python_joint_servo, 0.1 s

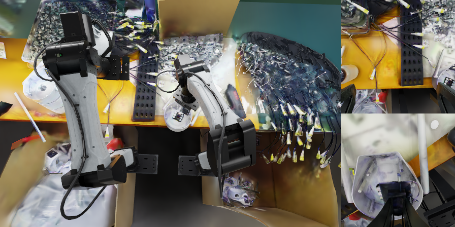R joints 19 87 66 -72 -1 53, 229 -68 114, -5 -1 -100, -55 -83 3, 13. L joints 12 76 97 -84 6 10, 271 189 305, 45 -1 -89, 0 -100 1, 98. Camera -39 -12 829, 31 1 -95, 4 -100 0
right.servo_j([0.336, 1.513, 1.148, -1.256, -0.009, 0.918])
right.gripper.move(0.013)
left.servo_j([0.209, 1.334, 1.696, -1.474, 0.101, 0.180])
left.gripper.move(0.098)

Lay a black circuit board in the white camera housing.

right.servo_j([0.384, 1.528, 1.195, -1.257, -0.003, 0.964])
right.gripper.move(0.000)
